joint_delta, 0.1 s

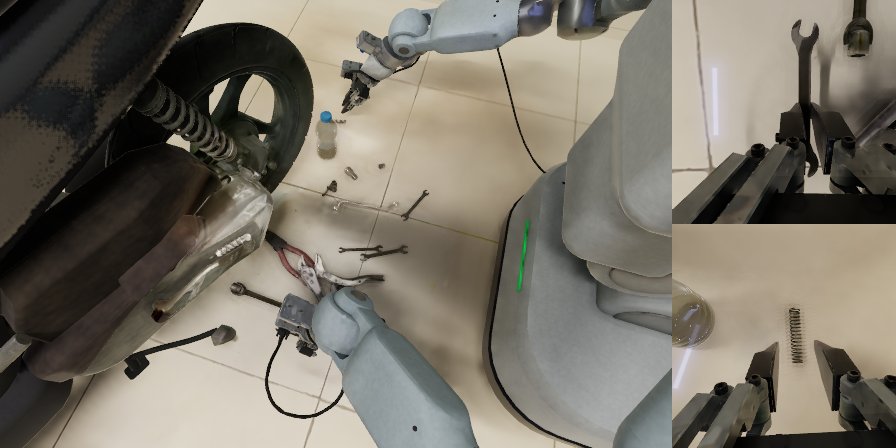R joints -47 53 8 59 24 -33 -21, 540 -399 70, 48 14 -87, 26 -96 -1, 28. L joints 40 -41 34 -88 -91 30 -38, 423 263 75, 31 -2 -95, -2 -100 1, 9. Camera 297 408 956, 14 -43 -89, -95 -31 0

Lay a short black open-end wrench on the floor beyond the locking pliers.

R507487473499530506515501 L495545499546520506582491
